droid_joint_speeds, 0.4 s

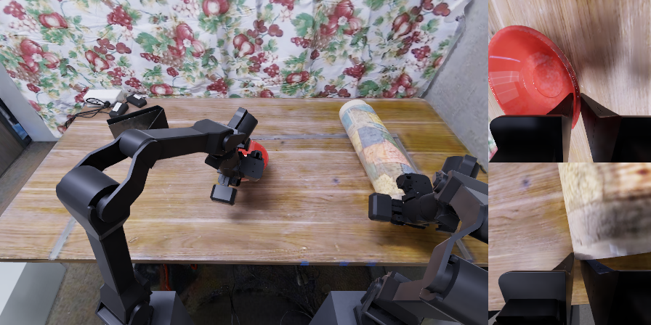R joints -36 70 37 -38 -16 -25, 226 -357 66, 43 4 -90, -13 -98 -11, 5. L joints -33 102 71 -37 -7 73, 350 48 80, 38 -10 -92, -89 24 -39, 6. Camera -142 15 651, 69 1 -72, 0 -100 -1

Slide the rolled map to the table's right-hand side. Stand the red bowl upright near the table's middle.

[-0.19, 0.43, 0.22, 0.20, -0.02, -0.03, 1.00, -0.02, 0.16, -0.09, 0.26, 0.01, 0.02, 1.00]
